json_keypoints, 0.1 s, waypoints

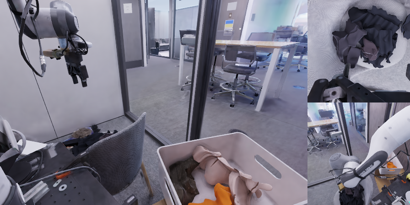R 366 474 321, 0 0 -100, -6 100 0, 88. Camera 96 -289 545, 65 63 -42, 68 -73 -3
{"arm": {"points": [366.4, 473.9, 440.7, 368.9, 420.2, 320.6, 362.8, 527.9, 320.8]}}

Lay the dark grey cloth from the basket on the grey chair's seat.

{"done": true}
